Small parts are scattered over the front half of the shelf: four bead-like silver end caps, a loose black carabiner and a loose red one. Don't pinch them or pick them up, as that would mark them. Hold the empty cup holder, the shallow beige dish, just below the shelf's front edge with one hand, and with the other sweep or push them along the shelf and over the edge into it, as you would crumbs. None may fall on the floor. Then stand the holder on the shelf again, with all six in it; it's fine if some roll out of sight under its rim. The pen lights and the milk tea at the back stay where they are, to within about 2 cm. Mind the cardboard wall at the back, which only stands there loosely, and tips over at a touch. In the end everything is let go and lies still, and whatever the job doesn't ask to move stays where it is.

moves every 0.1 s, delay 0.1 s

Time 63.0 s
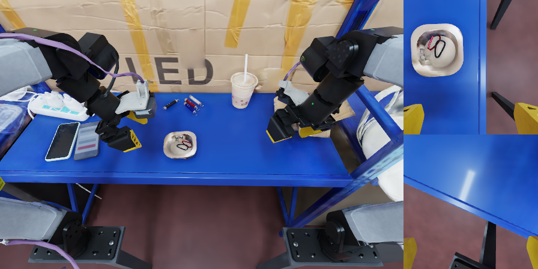C551 R554601328477597503592521534092 L462594329549587498500499400071

done
